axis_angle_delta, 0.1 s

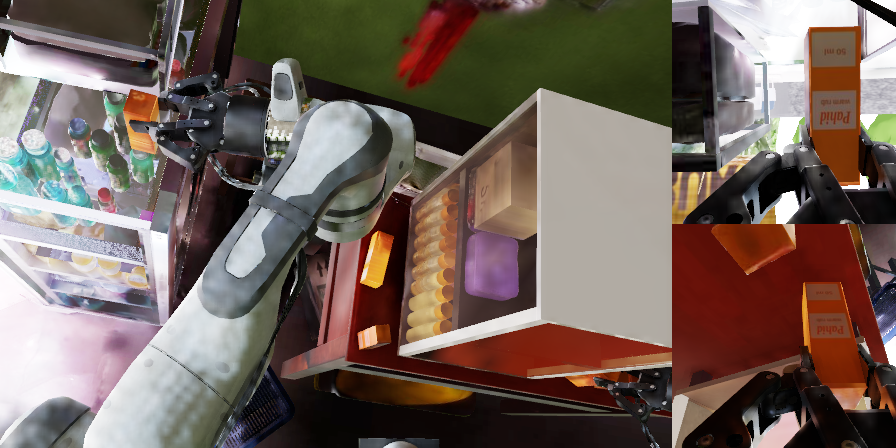R 206 -548 876, 27 42 -87, -83 55 1, 33. L 489 287 1086, 13 95 -30, -99 14 3, 31. Camera 129 216 1751, 33 -26 -91, 1 -96 27

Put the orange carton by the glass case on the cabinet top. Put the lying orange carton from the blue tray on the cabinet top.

right position: 0.0 0.0 0.0; gripper: 0.0
left position: 0.2 0.9 0.1; rotation: 0.54 -0.73 0.40 0.8; gripper: 0.0
